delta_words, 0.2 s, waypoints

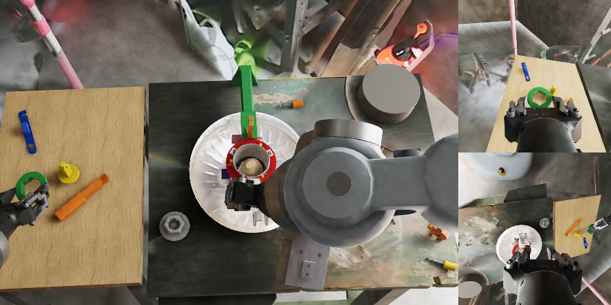R 20 705 268, -27 91 32, -95 -31 7, 38. L -342 884 360, 4 67 74, 98 -16 9, 58. Camera 959, 0 90 44, 100 0 0

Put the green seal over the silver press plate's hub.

R left 15 up 11 away 10 tipnear 3 cw 3 tipleft 9 open 12 L right 19 up 34 near 4 tipaway 6 ccw 1 tipright 8 close 41
